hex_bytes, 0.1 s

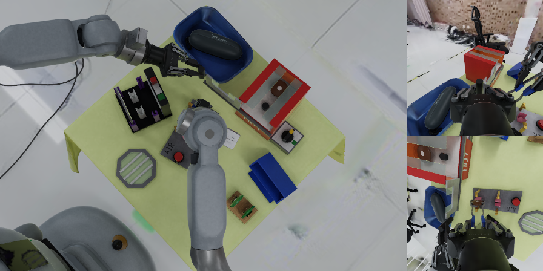R -26 1274 354, -11 91 39, -48 30 -83, 35. L -7 1268 468, 84 53 -10, -12 0 -99, 19. Camera 1448, 0 98 22, 100 0 0

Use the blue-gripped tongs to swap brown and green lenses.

800800800800800800BB8800800800800800800E01
